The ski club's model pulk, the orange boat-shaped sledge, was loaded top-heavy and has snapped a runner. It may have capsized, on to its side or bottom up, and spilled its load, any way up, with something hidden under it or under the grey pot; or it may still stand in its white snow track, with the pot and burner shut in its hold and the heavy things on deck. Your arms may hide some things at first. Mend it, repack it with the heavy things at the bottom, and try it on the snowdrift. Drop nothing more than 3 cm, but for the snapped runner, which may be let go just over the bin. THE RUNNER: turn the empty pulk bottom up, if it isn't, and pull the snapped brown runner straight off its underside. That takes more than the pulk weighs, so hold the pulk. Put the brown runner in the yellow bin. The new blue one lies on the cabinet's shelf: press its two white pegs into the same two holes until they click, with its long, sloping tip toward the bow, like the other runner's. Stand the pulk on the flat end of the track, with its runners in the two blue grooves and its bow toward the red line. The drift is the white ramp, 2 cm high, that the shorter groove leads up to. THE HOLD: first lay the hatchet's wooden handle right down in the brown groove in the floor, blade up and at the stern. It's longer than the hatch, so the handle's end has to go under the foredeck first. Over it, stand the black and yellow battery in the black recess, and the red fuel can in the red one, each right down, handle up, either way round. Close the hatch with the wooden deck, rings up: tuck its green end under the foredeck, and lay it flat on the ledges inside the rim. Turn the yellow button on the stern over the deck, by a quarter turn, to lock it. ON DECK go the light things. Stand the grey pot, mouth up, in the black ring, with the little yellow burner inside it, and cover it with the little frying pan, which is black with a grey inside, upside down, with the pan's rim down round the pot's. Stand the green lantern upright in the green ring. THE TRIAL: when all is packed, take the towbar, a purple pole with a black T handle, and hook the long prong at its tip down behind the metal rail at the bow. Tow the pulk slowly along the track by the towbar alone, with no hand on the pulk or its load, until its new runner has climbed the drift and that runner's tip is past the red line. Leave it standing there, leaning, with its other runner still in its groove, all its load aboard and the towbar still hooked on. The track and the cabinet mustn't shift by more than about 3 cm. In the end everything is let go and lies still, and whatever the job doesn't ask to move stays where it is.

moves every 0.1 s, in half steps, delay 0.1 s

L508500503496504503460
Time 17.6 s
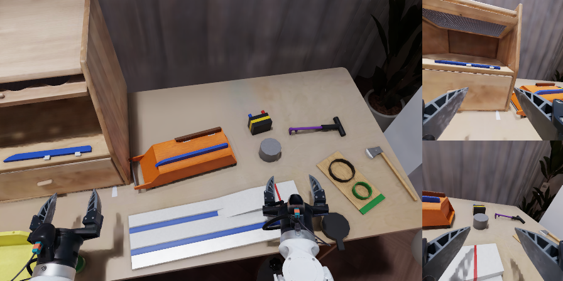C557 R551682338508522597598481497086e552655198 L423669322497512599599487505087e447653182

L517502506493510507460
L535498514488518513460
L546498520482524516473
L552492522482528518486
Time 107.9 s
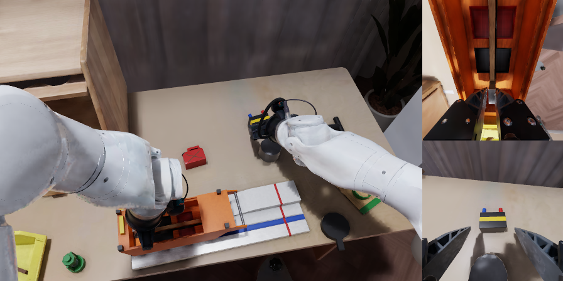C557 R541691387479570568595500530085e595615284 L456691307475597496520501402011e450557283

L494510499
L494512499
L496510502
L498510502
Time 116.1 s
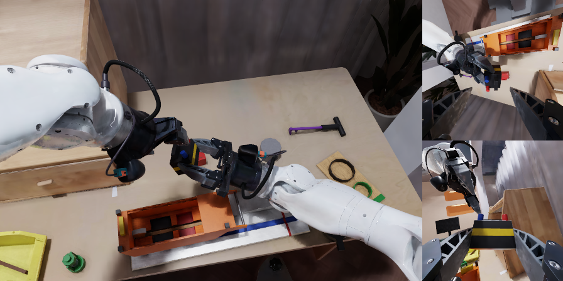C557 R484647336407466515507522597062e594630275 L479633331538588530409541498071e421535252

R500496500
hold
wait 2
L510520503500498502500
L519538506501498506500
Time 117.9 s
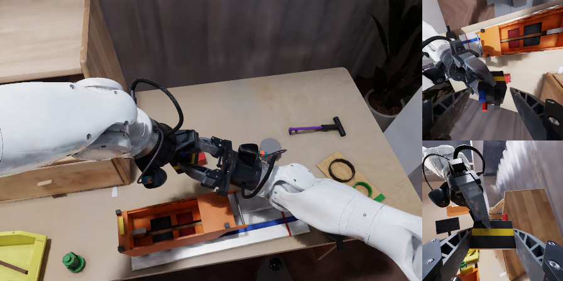C557 R484646336407466514507521597062e594630275 L485647335535589530408538497071e427539263

L500502502500500502460
L500498500500500500460e490506501
L500500500500500500460e488506501
L500500500500500498460
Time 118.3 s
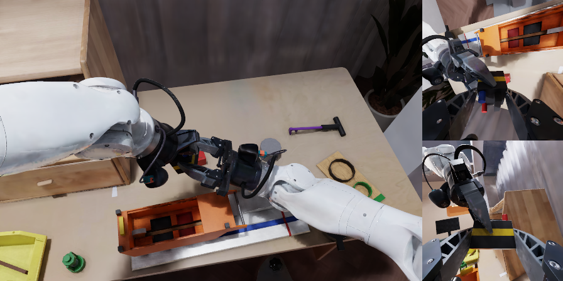C557 R484646336407466514507521598062e594630275 L485647335535589530407537497047e427540264

L500500500500500500460
hold
hold
hold
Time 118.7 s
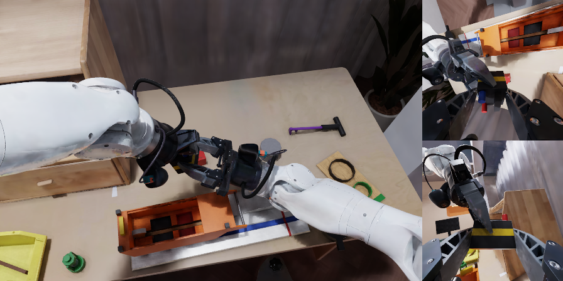C557 R484646336407466514507521598062e594630275 L485647335535589530407537497047e427540264

hold
hold
hold
R500500500500500500525
R500500500500500500525
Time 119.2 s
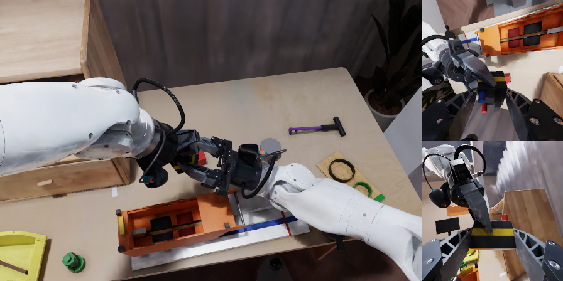C557 R484646336407466514507521598073e594630275 L485647335535589530407537497047e426540264

R498500500500500500520
R498504498 L500496502
L500496502
L500496502
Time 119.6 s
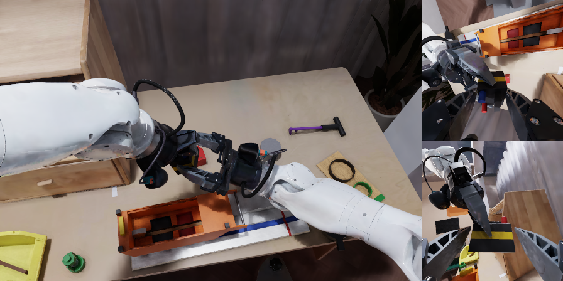C557 R484646336407466514507521598085e594630275 L485647335535589530407537497047e426540264

hold
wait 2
R516508498
R531512496
R555522497
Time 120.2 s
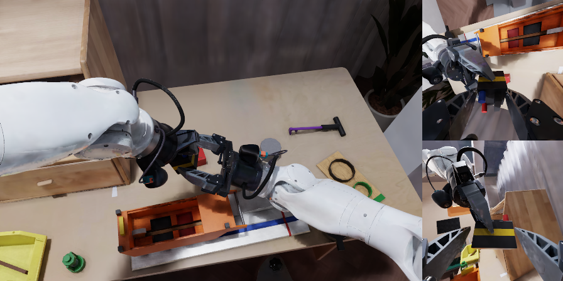C557 R488647334407465513506521598085e595630273 L485647335535589530407537497047e426540264

R567526496498504498500
R552524500498504496500
R534524506495510489500 L498504496502498500490
R527528513490518483500 L497508492502498502490
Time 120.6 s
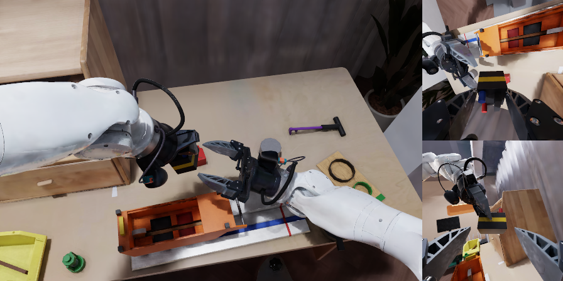C557 R496652335407469518512522597085e600627270 L485647335535589531407537497047e426540264

R516534514485520476500 L495512487502498504490
R506534517485522472500 L493514489501498506490
R502526518487522472500 L490520481501496508490
R504526519485522474500 L487524474503494510490
